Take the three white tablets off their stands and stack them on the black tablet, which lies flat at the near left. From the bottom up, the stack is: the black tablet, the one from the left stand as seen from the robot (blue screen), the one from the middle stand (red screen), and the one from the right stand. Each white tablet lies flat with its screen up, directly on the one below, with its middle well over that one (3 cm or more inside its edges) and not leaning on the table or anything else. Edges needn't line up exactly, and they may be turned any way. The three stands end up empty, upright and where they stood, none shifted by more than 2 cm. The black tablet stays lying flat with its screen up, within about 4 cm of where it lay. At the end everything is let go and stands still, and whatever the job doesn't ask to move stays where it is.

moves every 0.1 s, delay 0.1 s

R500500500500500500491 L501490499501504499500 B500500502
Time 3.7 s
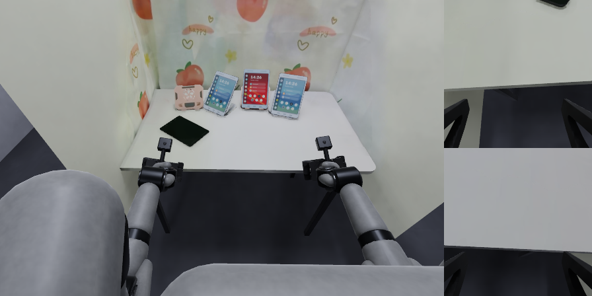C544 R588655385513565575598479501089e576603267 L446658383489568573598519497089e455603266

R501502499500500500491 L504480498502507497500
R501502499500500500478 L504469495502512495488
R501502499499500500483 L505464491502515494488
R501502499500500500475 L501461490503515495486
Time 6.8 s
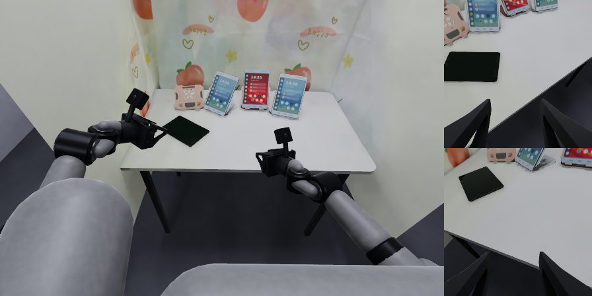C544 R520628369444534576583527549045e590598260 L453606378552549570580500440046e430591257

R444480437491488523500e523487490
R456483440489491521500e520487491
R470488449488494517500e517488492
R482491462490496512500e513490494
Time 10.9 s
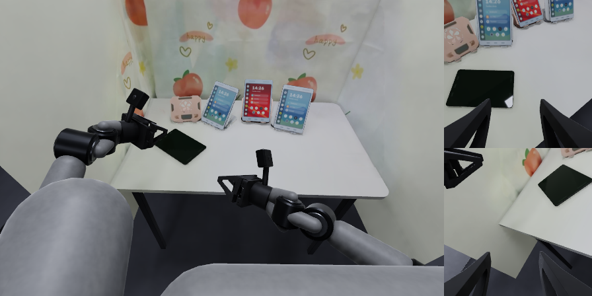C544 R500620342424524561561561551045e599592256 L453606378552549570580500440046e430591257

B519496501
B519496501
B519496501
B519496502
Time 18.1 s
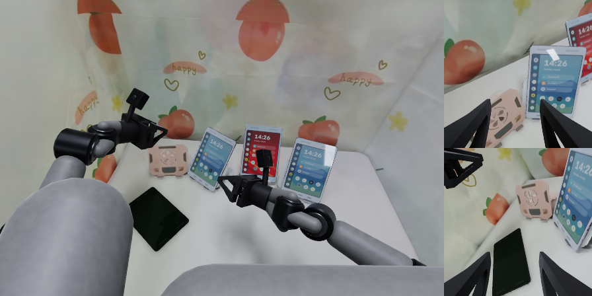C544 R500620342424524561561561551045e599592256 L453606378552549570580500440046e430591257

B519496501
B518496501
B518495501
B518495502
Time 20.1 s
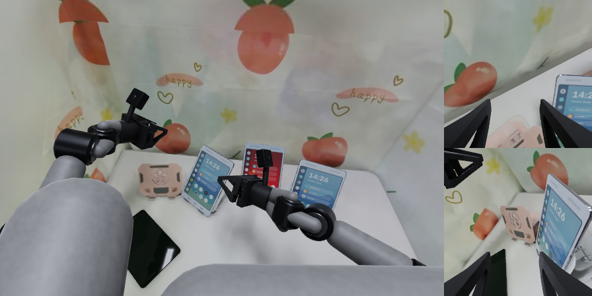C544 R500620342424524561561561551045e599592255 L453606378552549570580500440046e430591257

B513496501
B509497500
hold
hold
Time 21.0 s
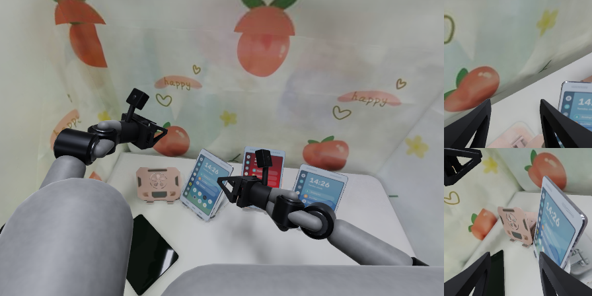C544 R501622343423531555561561551045e600589261 L453606378552549570580500440046e430591257

R513507520492488489500
R513508522491487488500
R512508523492487489500
R499509523494487494496
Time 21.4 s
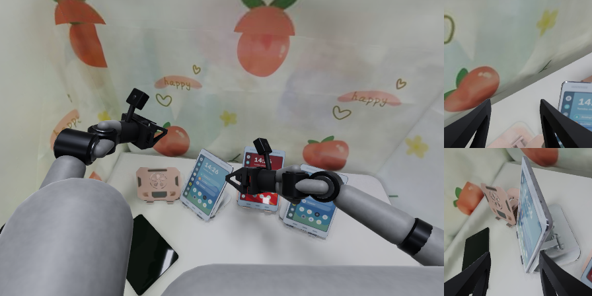C544 R506627349421549537561558553045e600584271 L453606378552549570580500440046e430591257

R492513521495488498500
R489509514497491500500
R488507509498495502495
R487508505499496503495
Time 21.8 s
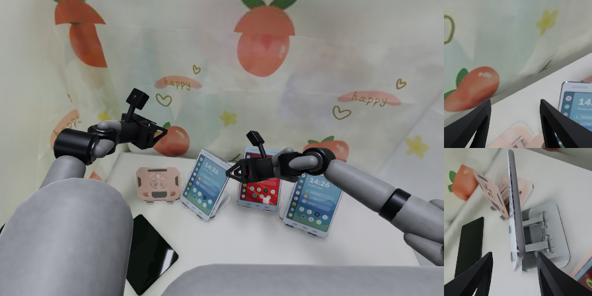C544 R504632356418551525555561557039e594582280 L453606378552549570580500440046e430591257

R487508503499496503500
R489506503500497503500
R491503503500498503500
R493503503
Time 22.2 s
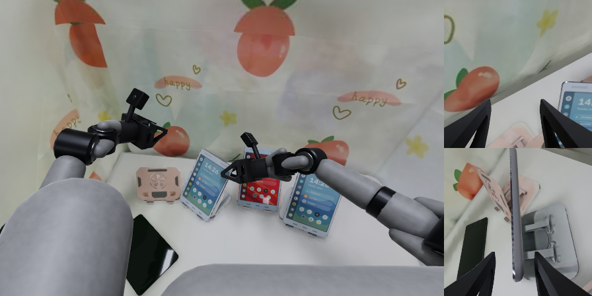C544 R500635357415548521551564558036e590583283 L453606378552549570580500440046e430591257

R494503503501498501500
R493502502
R492502502
R493502501
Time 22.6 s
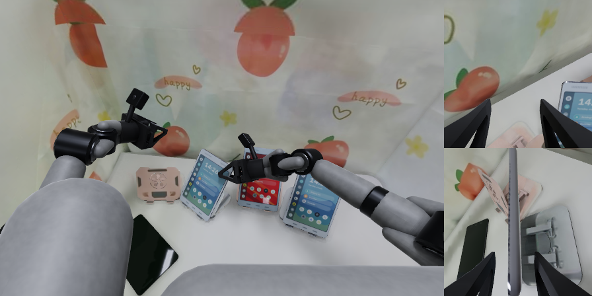C544 R498636358414547520550564559036e588583284 L453606378552549570580500440046e430591257

R496501501500499501464
R498500501500499501464
R500500501500500500479
R499498501501500500494
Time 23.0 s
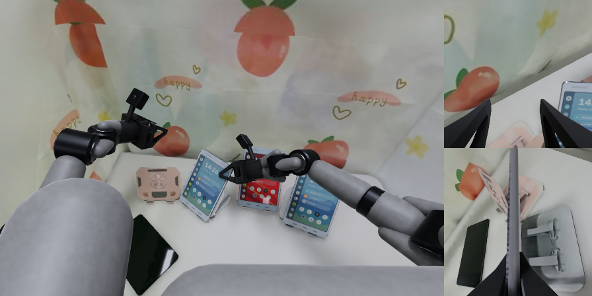C544 R497637358414547520549565558007e588584284 L453606378552549570580500440046e430591257

R499499501501500500494
R500499501500500500494
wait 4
R498488498
R497477496499500501494
R482471481496501504494
R469472469493502506494
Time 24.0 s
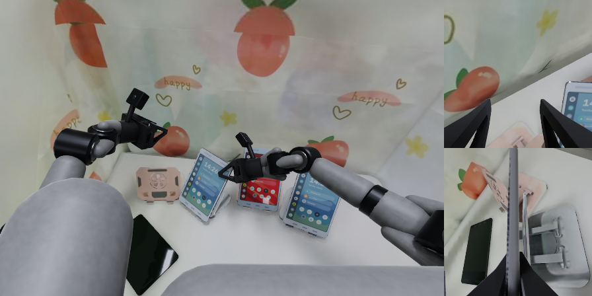C544 R495631356414548520550566557007e588585283 L453606378552549570580500440046e430591257

R459488458489502509494
R456506453485502509494
R456517455483504510494
R454514462484505512494
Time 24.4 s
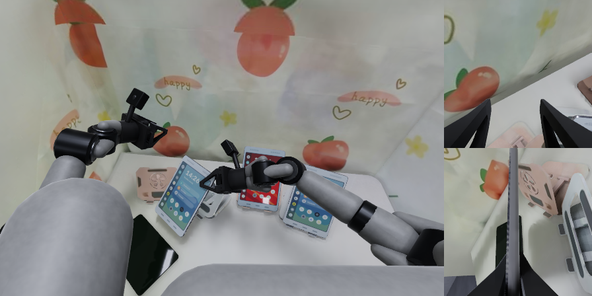C544 R480632339411542516545579541007e583592277 L453606378552549570580500440046e430591257

R454515464484505513494
R455516463484505512494
R456518463484504511494
R456519463484504512494
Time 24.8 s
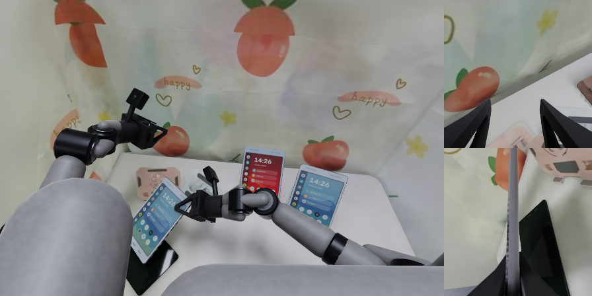C544 R463640325407533514535591521007e573600269 L453606378552549570580500440046e430591257

R469520476489503509494
R481521486494502506494
R492517497498501503494
R496511502500501503494
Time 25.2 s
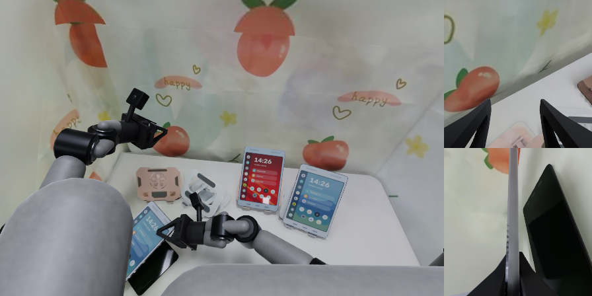C544 R455652316405528513529595509007e565604265 L453606378552549570580500440046e430591257

R496502503
R496497502
R497494502
R497494502
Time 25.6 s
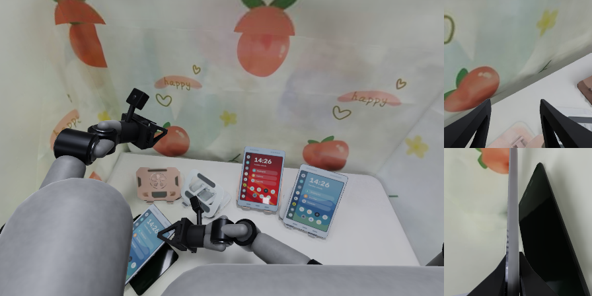C544 R454653317405527513528595509007e564604265 L453606378552549570580500440046e430591257

R497495502
R498495502
R498497501
hold
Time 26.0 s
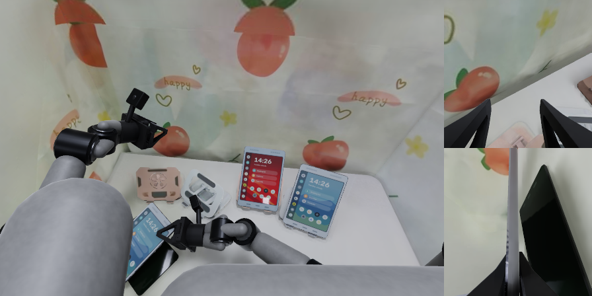C544 R454651317404526513527596509007e563604265 L453606378552549570580500440046e430591257

hold
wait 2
R499506501
R499512502499501500494
R499512501499501499514
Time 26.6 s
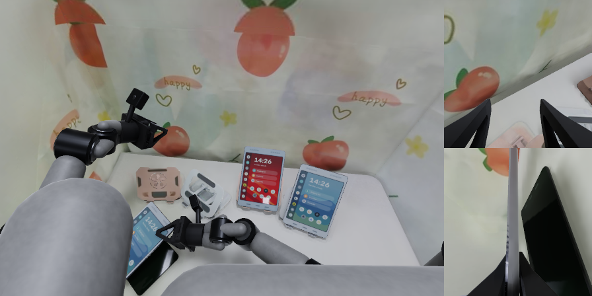C544 R453653318404525514526596509007e563604266 L453606378552549570580500440046e430591257

R499509501499500500505
R499509501499500497521
R501513499499500493515
R504515497499499489526
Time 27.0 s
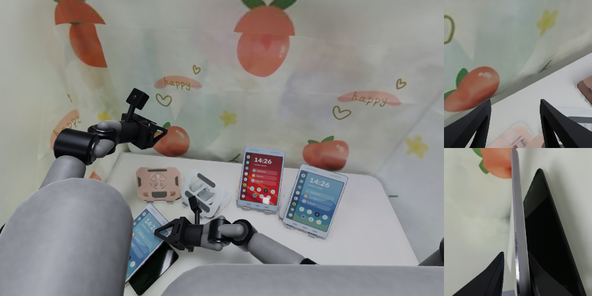C544 R453656319405529515530595507033e561604266 L453606378552549570580500440046e430591257

R505515497498499487518
R518511496498499484509
R529505494498499482500
R538505493498499487500
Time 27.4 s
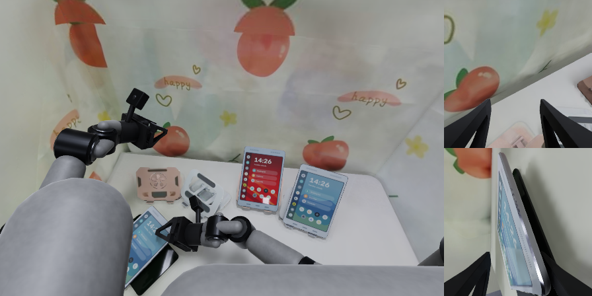C544 R457657319412545515546589506046e563604266 L453606378552549570580500440046e430591257

R543510490498498492500
R537512490498498494500
R533497494500499498500
R531481494502498501500
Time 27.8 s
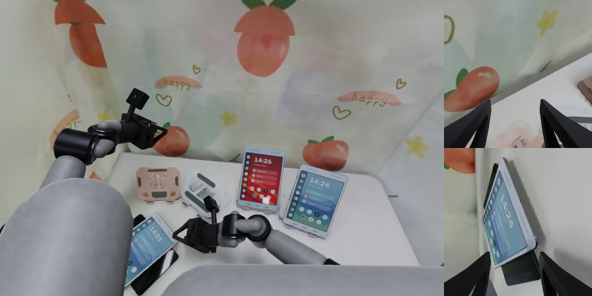C544 R469655317413548513549587506046e574602263 L453606378552549570580500440046e430591257

R525467494503498503500e537486498
R519462494503497504500e533484502
R510477497503498502500
R507499498
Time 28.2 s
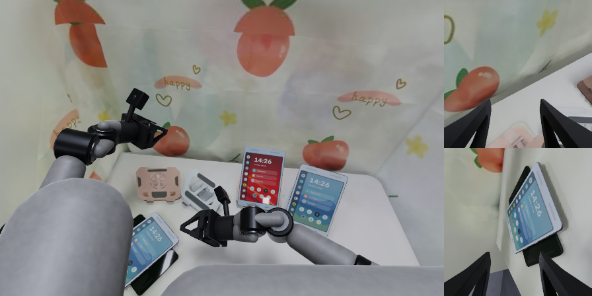C544 R475639316409540513541590513046e584599263 L453606378552549570580500440046e430591257

R506509498499500497500
R506509497499500497500
R505509497499500497500
R505509497499500497500
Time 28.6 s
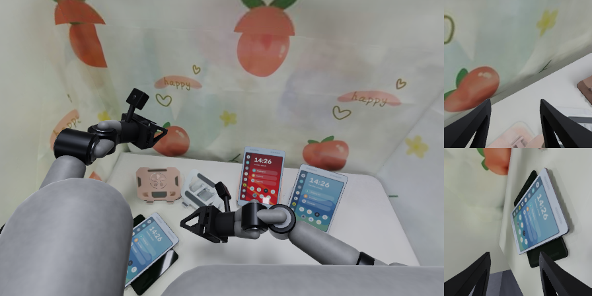C544 R476639317409540514542590513046e585598263 L453606378552549570580500440046e430591257

R503506498
R503505498
R501503498
R500502499
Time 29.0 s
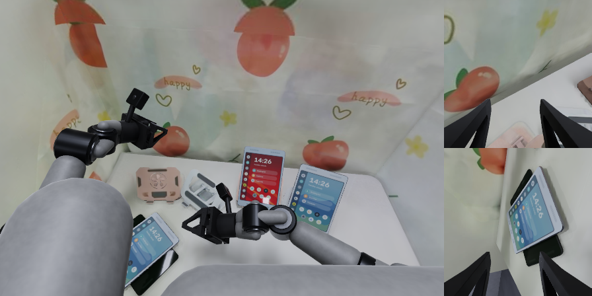C544 R476640316410542514543589512046e585598263 L453606378552549570580500440046e430591257

hold
hold
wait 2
R511496504502497499500
R521492507504494497500
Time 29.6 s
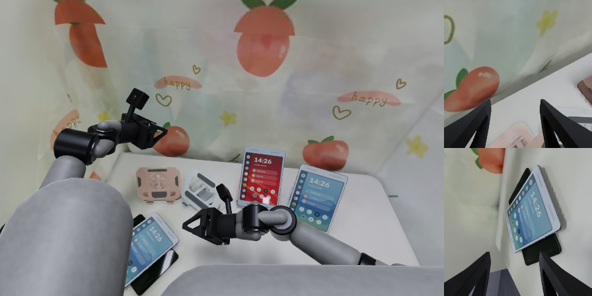C544 R477641315411543512544589512046e587596264 L453606378552549570580500440046e430591257

R537486515508491496500
R545479524511489496500
R549481525511488494500e533461523
R548481524511488494500e529460521
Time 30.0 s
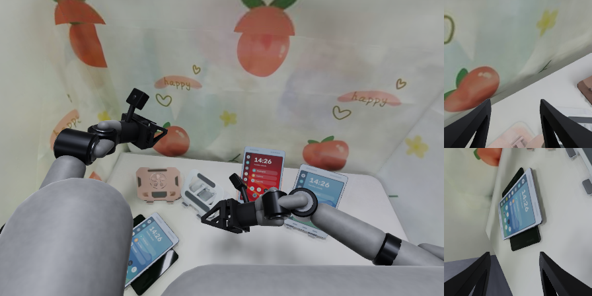C544 R494636322412548505547584528046e596587269 L453606378552549570580500440046e430591257

R547480526511489494500
R547481527511489493500
R545482528510489494500
R545482531510489494500
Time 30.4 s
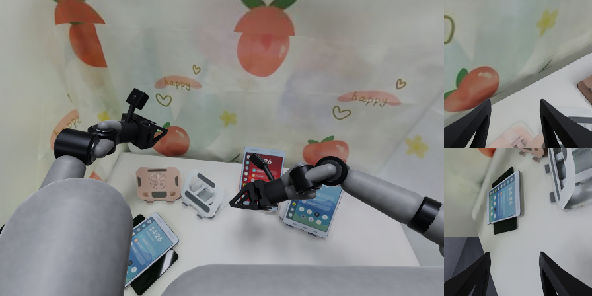C544 R511629331416554497546575548046e605574275 L453606378552549570580500440046e430591257

R545484533509490494500
R543483534509490494500
R540483536509490495500
R539482538509491495500
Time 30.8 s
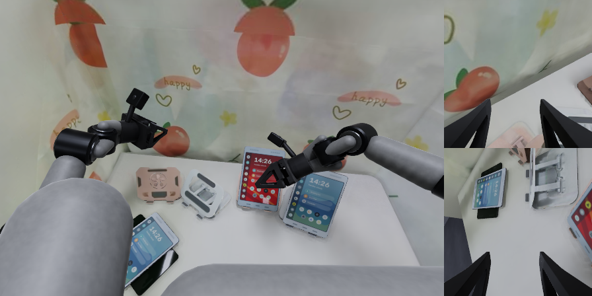C544 R529624343421561492543564563046e607562281 L453606378552549570580500440046e430591257

R538482539509492495500
R536481540509491496500
R529483534507492497500
R523485528506493497500
